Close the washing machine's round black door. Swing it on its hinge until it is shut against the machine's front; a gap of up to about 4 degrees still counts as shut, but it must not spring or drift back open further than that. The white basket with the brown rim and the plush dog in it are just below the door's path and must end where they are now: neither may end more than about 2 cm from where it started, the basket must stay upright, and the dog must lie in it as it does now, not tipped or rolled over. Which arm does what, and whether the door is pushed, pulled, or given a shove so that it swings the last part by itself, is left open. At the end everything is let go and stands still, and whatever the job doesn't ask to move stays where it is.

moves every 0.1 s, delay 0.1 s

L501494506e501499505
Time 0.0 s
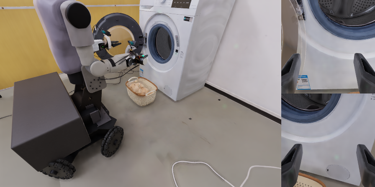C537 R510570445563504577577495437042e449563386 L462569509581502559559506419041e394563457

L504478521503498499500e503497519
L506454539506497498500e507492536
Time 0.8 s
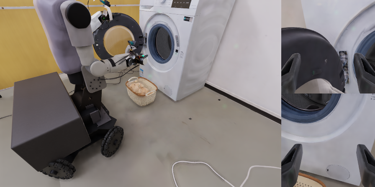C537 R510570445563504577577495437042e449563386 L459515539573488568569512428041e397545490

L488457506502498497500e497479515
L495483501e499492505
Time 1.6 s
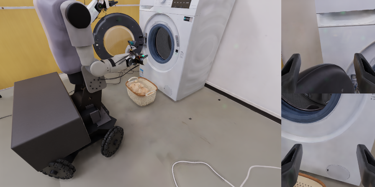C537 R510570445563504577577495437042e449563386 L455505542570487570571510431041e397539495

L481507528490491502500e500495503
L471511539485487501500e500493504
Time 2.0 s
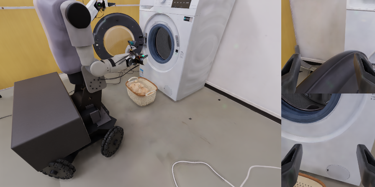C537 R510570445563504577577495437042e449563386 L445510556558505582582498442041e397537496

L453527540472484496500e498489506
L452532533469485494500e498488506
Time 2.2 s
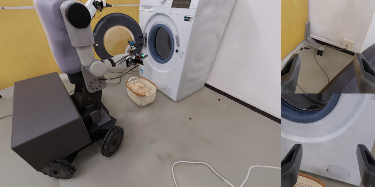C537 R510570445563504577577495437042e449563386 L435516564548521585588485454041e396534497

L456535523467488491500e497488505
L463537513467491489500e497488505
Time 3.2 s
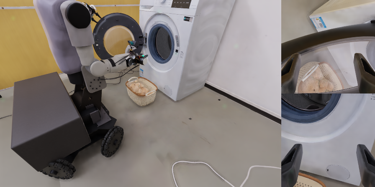C537 R510570445563504577577495437042e449563386 L416543567554567551578438500041e394526500

hold
hold
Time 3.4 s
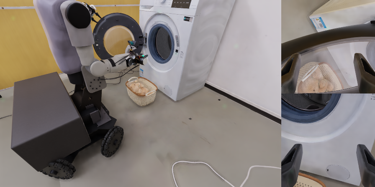C537 R510570445563504577577495437042e449563386 L416543567554567551578438500041e394526500

hold
L502499499500501500500e500499500
L510496498501503501500e503500500
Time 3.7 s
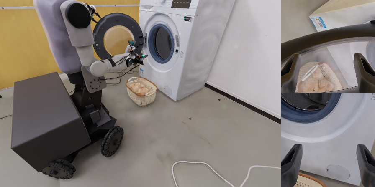C537 R510570445563504577577495437042e449563386 L417542566554568550578438499041e394526500

L520491495503507502500e506500500
L531487490505511502500e508502499
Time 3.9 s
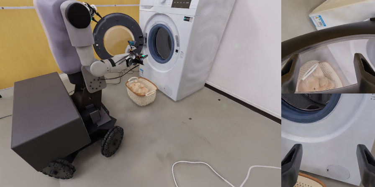C537 R510570445563504577577495437042e449563386 L420541565555567549579439495041e395526500

L540486484505515503500e510503498
L548487477505518504500e511503498
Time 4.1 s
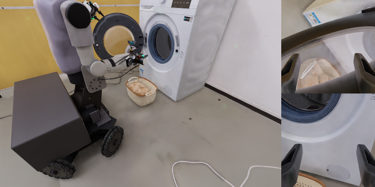C537 R510570445563504577577495437042e449563386 L431537561560567544579442481041e398527500

L556488467505522504500e513503497
L557492459505525505500e513504496
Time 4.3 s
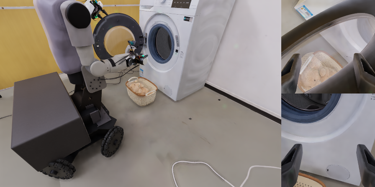C537 R510570445563504577577495437042e449563386 L443535554565567536576445466040e400527499

L557496451503526505500e514503496
L554501444502527506500e514503496
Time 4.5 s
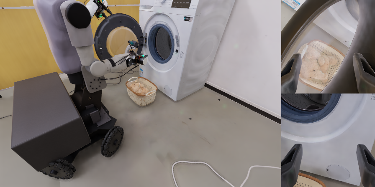C537 R510570445563504577577495437042e449563386 L455535543568570524570449451040e403528498

L548505440501528507500e513503495
L538508440500526507500e512502496
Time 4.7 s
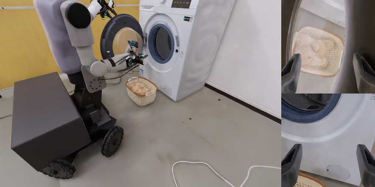C537 R510570445563504577577495437042e449563386 L464536530568573510561452437040e406529497

L529509444499523507500e510502496
L520510452499520507500e508502496
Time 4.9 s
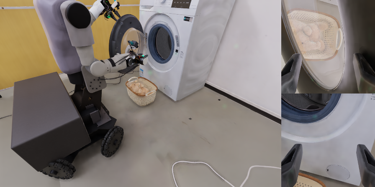C537 R510570445563504577577495437042e449563386 L469538520565576500554454430041e407529497

L513508464499515505500e506501497
L507505479499508503500e503501499
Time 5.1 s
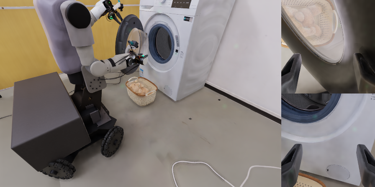C537 R510570445563504577577495437042e449563386 L472540512561579491547455424041e409530496

L502501492e501500500
L501499498
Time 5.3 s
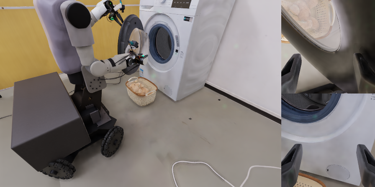C537 R510570445563504577577495437042e449563386 L472541510560579490546455424041e409530496

hold
hold
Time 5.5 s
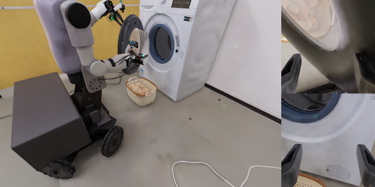C537 R510570445563504577577495437042e449563386 L472541510560579490546455423041e409529496

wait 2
L490490519501496497500e494495504
L470471552502489492500e482486511
L463467557502488490500e480483511
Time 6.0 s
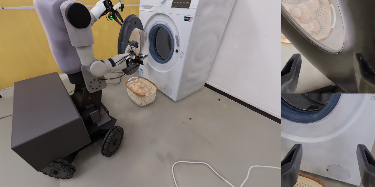C537 R510570445563504577577495437042e449563386 L467535520565576496549454426041e406527498

L480482528501494494500e489491505
L496496505
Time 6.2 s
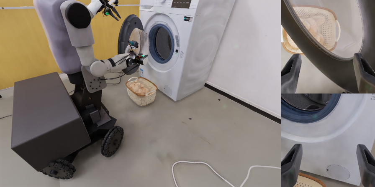C537 R510570445563504577577495437042e449563386 L462531527569573500551452428041e403525499

hold
hold
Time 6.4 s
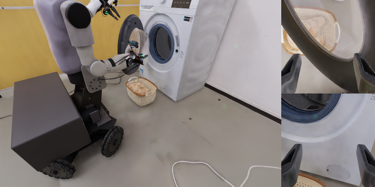C537 R510570445563504577577495437042e449563386 L462531527569573500551452428041e403525499

hold
R500495505501499499500e502500502
R498483518503495497500e508499507
R495466535505490493500e516497513
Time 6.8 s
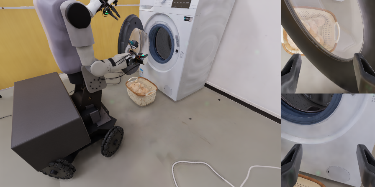C537 R510568448561502579579495439042e451563387 L462531527569573500550452428041e403525499

R490450547506487490500e523494519
R483439553507485487500e528490522
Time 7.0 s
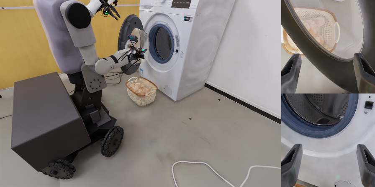C537 R508558458553495585584492447042e455562391 L462531527569573500551452428041e403525499

R475433553507482484500e530486524
R469433548505482483500e529482525
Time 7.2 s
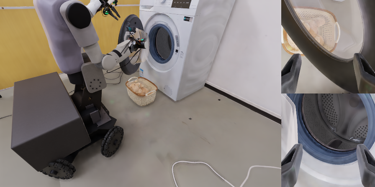C537 R503544469541485590589485457042e461559396 L462531527569572500551452428041e403525499

R464438540503484483500e527480523
R462446532502485483500e524479520
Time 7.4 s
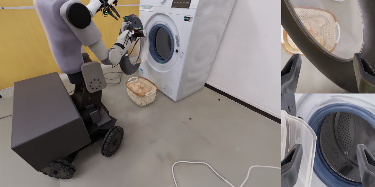C537 R495531478527479594591475468042e467555401 L462531527569572500551452428041e403525499

R465457524501488484500e519480517
R473470516500492487500e514484512
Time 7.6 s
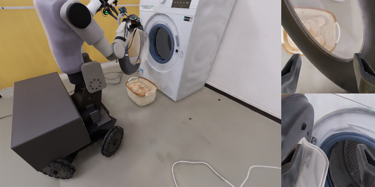C537 R486521484514476596590462477042e471550405 L462531527569572500551452428041e403525499

R484483508500495493500e508490507
R494493503500498497500e503496502
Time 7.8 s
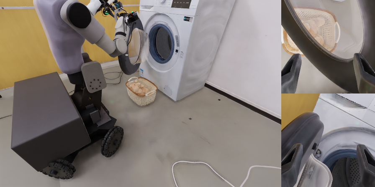C537 R484518485510475596589459480042e473549406 L462531527569572500551452428041e403525499

R498499501
hold
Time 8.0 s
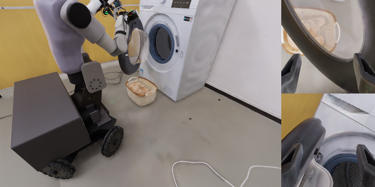C537 R484518485510475596589458480042e473549407 L462531527569572500551452428041e403525499

hold
hold
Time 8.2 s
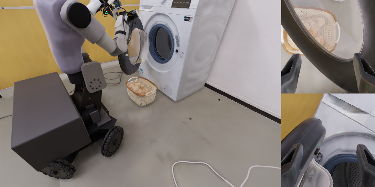C537 R484518485510475596589458480042e473548407 L462531527569572500551452428041e403525499

R496501503498498499500e501498502
R486506513493494496500e503493507
R475512523486490491500e506485514
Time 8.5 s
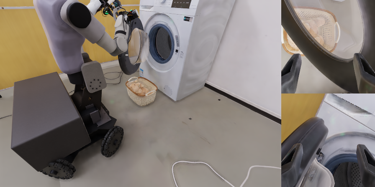C537 R481519488506479598588455485042e474547408 L462531527569572500550452428041e403525499

R466517529480487486500e507478519
R465523528475486481500e507472522
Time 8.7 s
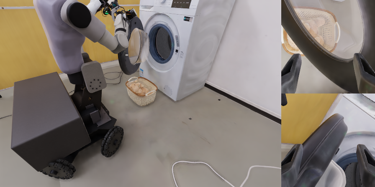C537 R474523494495494600584446501042e475543412 L462531527569572500550452428041e403525499

R472528524472488476500e506468522
R484530518472492472500e504465521
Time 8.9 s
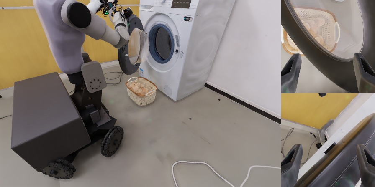C537 R467531500486523596568432526042e476534417 L462531527569572500550452428041e403525499

R498527511473496470500e502465518
R511520505476500471500e499467515
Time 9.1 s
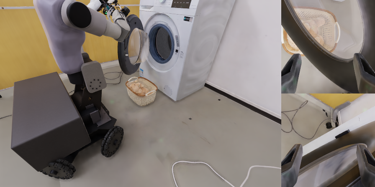C537 R468537502492544589552425542042e477527421 L462531527569572500550452428041e403525499

R518512502481503474500e498471512
R519505500486504479500e497478508
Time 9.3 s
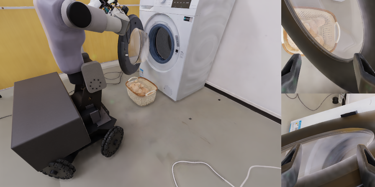C537 R470539502500554584542424549042e476523422 L462531527569572500550452428041e403525499

R514500499492503487500e498487505
R507499499497501496500e500495501
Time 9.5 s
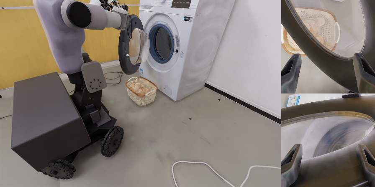C537 R474539502508559580535423553042e476520423 L462531527569572500550452428041e403525499

hold
hold
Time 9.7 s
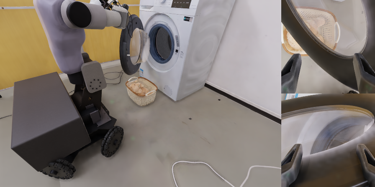C537 R474539502508560580534423554042e476520424 L462531527569572500550452428041e403525499

hold
hold
R529502496502512500500e504504496
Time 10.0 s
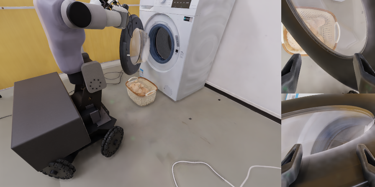C537 R475539502510559580536423553042e476520423 L462531527569572500550452428041e403525499

R601511475504541498500e514513484
R674531425501573495500e523522469
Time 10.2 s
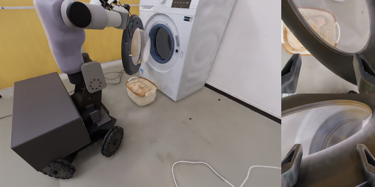C537 R501542494541555573550420533041e480523419 L462531527569572500550452428041e403525499

R621529436498550497500e516515477
R601534403494551496500e514516473
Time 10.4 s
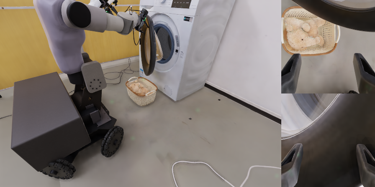C537 R522547482561556556557420519041e482526415 L462531527569572500550452428041e403525499

R606538363491565493500e514519467
R564530401492542498500e509512476
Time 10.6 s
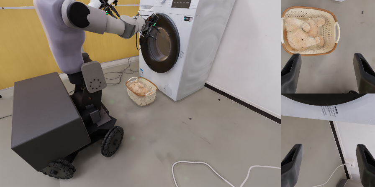C537 R545554453583554517555417496041e485529410 L462531527569572500550452428041e403525499

R522514449496519499500e504506487
R511506473498510499500e502504493
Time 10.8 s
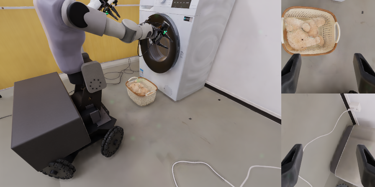C537 R550557442584554503554416490041e486531405 L462531527569572500550452428041e403525499

R504505487498504500500
hold
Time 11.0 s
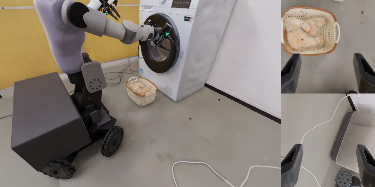C537 R551558440584554501553416490041e486531405 L462531527569572500550452428041e403525499

hold
hold
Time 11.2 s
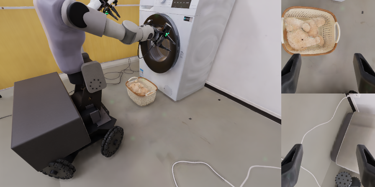C537 R551558440584554501553416490041e486531405 L462531527569572500550452428041e403525499

hold
hold
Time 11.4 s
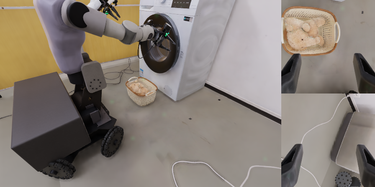C537 R551558440584554501553416490041e486531405 L462531527569572500550452428041e403525499

hold
hold
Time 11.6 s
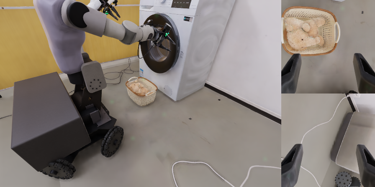C537 R551558440584554501553416490041e486531405 L462531527569572500550452428041e403525499

hold
hold
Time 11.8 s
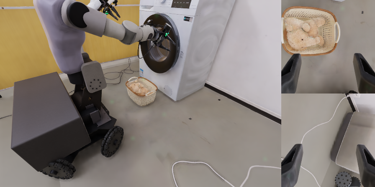C537 R551558440584554501553416490041e486531405 L462531527569572500550452428041e403525499

hold
hold
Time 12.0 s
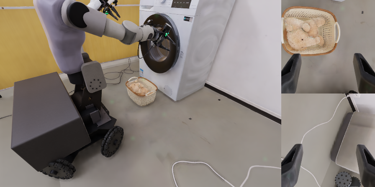C537 R551558440584554501553416490041e486531405 L462531527569572500550452428041e403525499

hold
hold
